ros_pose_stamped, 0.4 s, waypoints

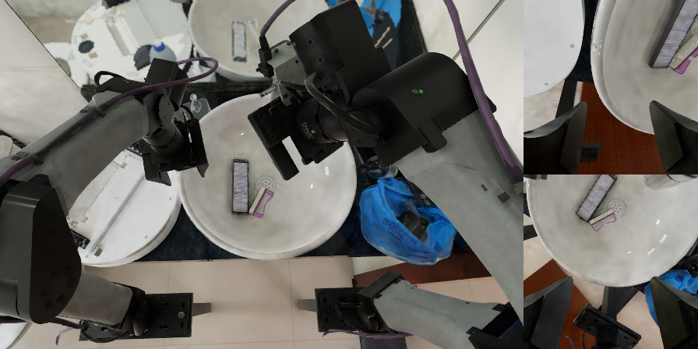R 244 -73 369, 41 31 -86, 58 -81 -2, 81. L 273 143 194, 10 -3 -99, 22 -97 5, 68. Camera 20 0 811, 37 -3 -93, -3 -100 2
right_pose: {position: {x: 0.2439, y: -0.0730, z: 0.3695}, orientation: {x: -0.918, y: -0.293, z: -0.251, w: 0.089}}
right_gripper: {position: 0.0808}
left_pose: {position: {x: 0.2727, y: 0.1429, z: 0.1936}, orientation: {x: 0.993, y: 0.110, z: 0.047, w: 0.022}}
left_gripper: {position: 0.0677}

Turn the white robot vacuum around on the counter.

right_pose: {position: {x: 0.2341, y: 0.0280, z: 0.3266}, orientation: {x: -0.856, y: -0.398, z: -0.298, w: 0.143}}
right_gripper: {position: 0.0758}
left_pose: {position: {x: 0.2392, y: 0.2380, z: 0.2058}, orientation: {x: 0.971, y: 0.223, z: 0.085, w: -0.016}}
left_gripper: {position: 0.0684}
